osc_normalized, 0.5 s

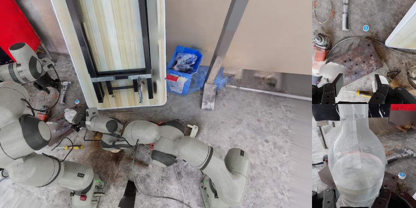R 355 495 187, 34 84 -43, 93 -37 0, 64. L 474 591 326, 0 0 -100, 16 -99 0, 60. Camera -159 -46 1240, 51 2 -86, 1 -100 -1

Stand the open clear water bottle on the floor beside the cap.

[0.000, 0.000, 0.000, 0.000, 0.000, 0.000, 0.47, -0.678, -0.588, 0.200, -0.002, -0.003, -0.618, -0.36]
